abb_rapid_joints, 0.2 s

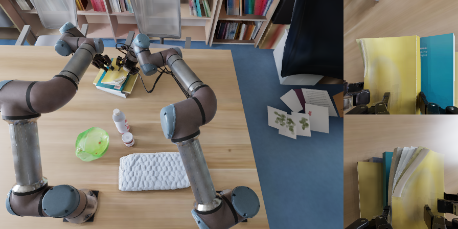R joints 114 -35 46 -122 -67 45, 737 224 132, 14 48 -87, 24 83 50, 56. L joints 88 -42 55 -94 -123 16, 759 316 126, -15 -55 -82, 21 79 -57, 47. Camera -88 -49 1037, 50 -2 -86, 0 -100 2
T_ROB_R: MoveAbsJ [114.1,-34.6,46.2,-121.5,-67.2,44.5], vmax, fine, tool0;
T_ROB_R: g_MoveTo 55.6;
T_ROB_L: MoveAbsJ [87.8,-42.4,55.4,-93.7,-123.4,16.4], vmax, fine, tool0;
T_ROB_L: g_MoveTo 47.4;

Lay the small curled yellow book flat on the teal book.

T_ROB_R: MoveAbsJ [114.7,-31.7,40.7,-119.3,-67.1,44.9], vmax, fine, tool0;
T_ROB_R: g_MoveTo 54.6;
T_ROB_L: MoveAbsJ [88.3,-40.3,51.7,-91.5,-123.6,17.3], vmax, fine, tool0;
T_ROB_L: g_MoveTo 46.4;
